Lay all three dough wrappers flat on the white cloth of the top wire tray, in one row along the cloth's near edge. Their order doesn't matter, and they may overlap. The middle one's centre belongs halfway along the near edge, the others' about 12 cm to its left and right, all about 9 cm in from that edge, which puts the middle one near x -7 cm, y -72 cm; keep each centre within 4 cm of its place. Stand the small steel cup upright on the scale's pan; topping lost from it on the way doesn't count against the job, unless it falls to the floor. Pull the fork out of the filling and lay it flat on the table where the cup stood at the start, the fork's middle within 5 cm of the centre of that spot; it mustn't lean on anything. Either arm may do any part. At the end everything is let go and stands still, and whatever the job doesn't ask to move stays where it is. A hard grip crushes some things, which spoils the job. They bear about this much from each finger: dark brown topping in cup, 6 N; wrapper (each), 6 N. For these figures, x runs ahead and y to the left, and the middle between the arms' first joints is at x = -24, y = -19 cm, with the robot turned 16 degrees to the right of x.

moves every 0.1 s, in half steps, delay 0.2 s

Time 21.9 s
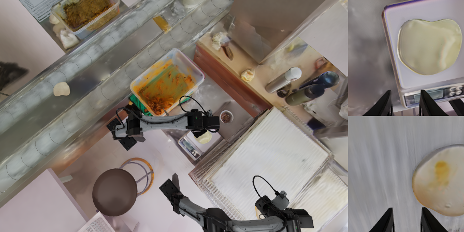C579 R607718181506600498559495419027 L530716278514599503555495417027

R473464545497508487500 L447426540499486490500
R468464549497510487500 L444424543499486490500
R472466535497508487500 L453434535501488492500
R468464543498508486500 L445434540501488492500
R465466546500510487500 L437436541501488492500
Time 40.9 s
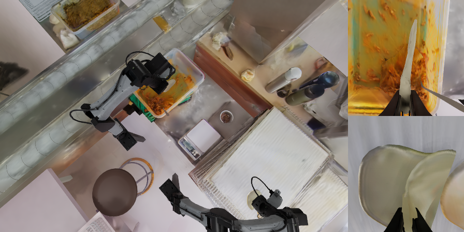C579 R606727179495600501562504422010 L487687324522596519571498430009

R494500502 L582488464506510489500
R494500502 L582490464505510490500
R494500502 L582492464505510490500
R494500502 L581500462503510492500
R494500502 L578504459503512492500
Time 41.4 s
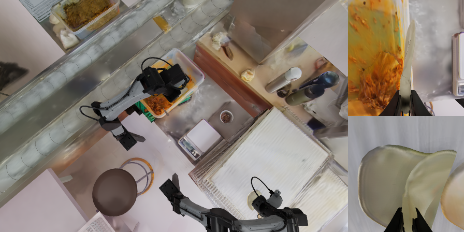C579 R606728178495600501562504422010 L504687314527595515562495422009

R494500502 L577510460503512495500
R494500502 L578514462503514495500
R494500502 L576524463503514497500
R496500501 L571534463503514500500
L565544465503514503500
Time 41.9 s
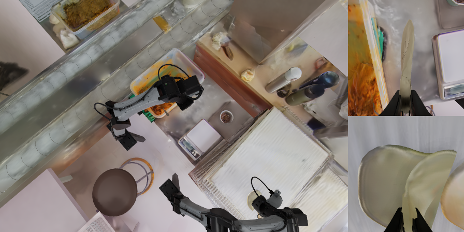C579 R606728178495600501562504422010 L518692305527596511553495415009

L560550469501514504500
L557554472502514506500
L555556471502514506500
L552556466502514506500
L550556460501514507500
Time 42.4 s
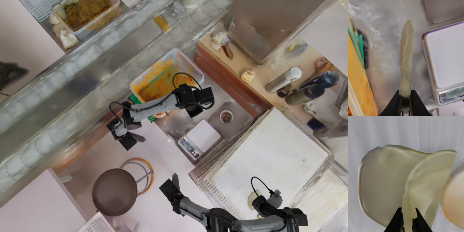C579 R606728178495600501562504422010 L528704299519598506545497411009

L546552452501512504500
L542550445500508503500
L537546436500504503500
L538546433498500501500
L539546432
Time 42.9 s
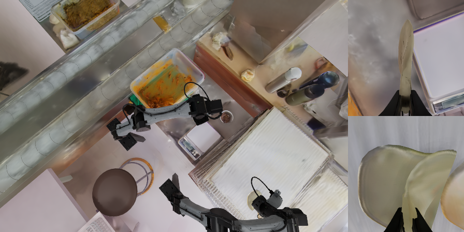C579 R606728178495600501562504422010 L535716289512599503538498408009

L541544431499496498500
L542540432
L542540429499496496500
L541540428499496496500
L541536431499496496500
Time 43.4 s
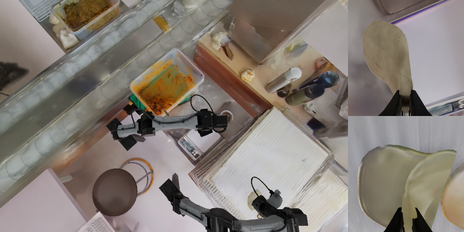C579 R606728178495600501562504422010 L540726277509600501537498407009

L533524450499494496500
L526524459499494496500
L518524466500494497500
L518524469
L518526472
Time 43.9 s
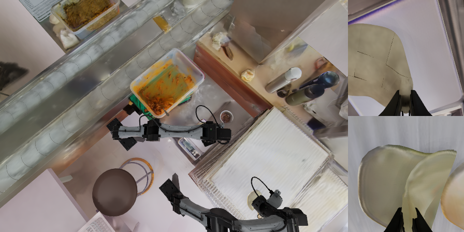C579 R606728178495600501562504422010 L546732266509600500537497407009

L516524473
L516518476
L516516481500498497500
L514516483
L513518484
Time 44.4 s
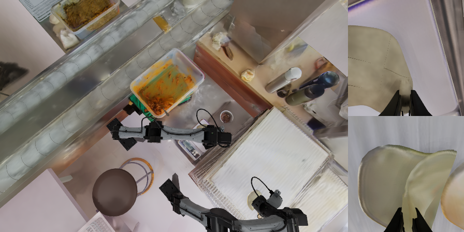C579 R606728178495600501562504422010 L547737262509600500538497408009

L508518482
L508514482
L507510483
L505510488
L505510490
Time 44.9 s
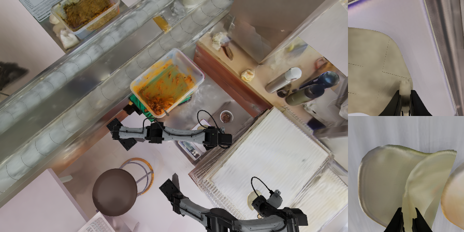C579 R606728178495600501562504422010 L548739261509600500539497408009

L503510492
L503510492
L502510493
L500510494
L497508500
